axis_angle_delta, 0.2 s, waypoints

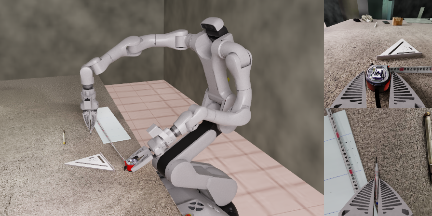R 470 -299 18, 0 0 -100, 91 -42 0, 7. L 462 222 22, 84 -14 -53, -16 -99 1, 69. Base. Camera 1060 1498 812, -48 -81 -34, -86 51 0

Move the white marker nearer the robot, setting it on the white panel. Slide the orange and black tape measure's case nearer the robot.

right rotation: -0.08 -0.99 0.10 0.2; gripper: 0.0
left position: 0.0 0.0 0.0; rotation: -0.10 0.83 0.55 0.1; gripper: 6.2
base: 0.0 0.0 0.0
